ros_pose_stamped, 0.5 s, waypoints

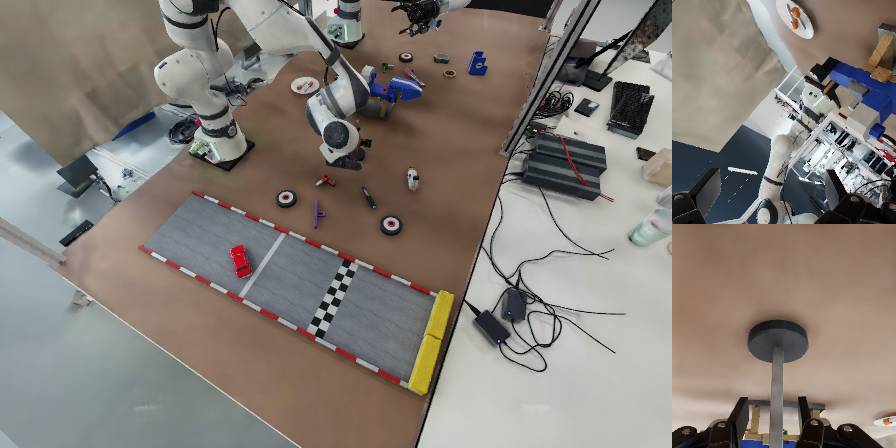R 469 -331 101, -18 70 -69, -97 -26 -1, 46. L 375 213 286, -61 -78 -14, 65 -39 -65, 87. Camera 846 -1128 869, -28 48 -83, 87 49 -2
right_pose: {position: {x: 0.4685, y: -0.3313, z: 0.1011}, orientation: {x: -0.729, y: 0.558, z: 0.312, w: 0.244}}
right_gripper: {position: 0.0457}
left_pose: {position: {x: 0.3753, y: 0.2127, z: 0.2864}, orientation: {x: 0.520, y: 0.547, z: -0.653, w: 0.059}}
left_gripper: {position: 0.0875}

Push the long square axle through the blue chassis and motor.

right_pose: {position: {x: 0.4580, y: -0.3118, z: 0.0778}, orientation: {x: -0.691, y: 0.609, z: 0.293, w: 0.255}}
left_pose: {position: {x: 0.3751, y: 0.2127, z: 0.2863}, orientation: {x: 0.520, y: 0.547, z: -0.654, w: 0.059}}
left_gripper: {position: 0.0877}
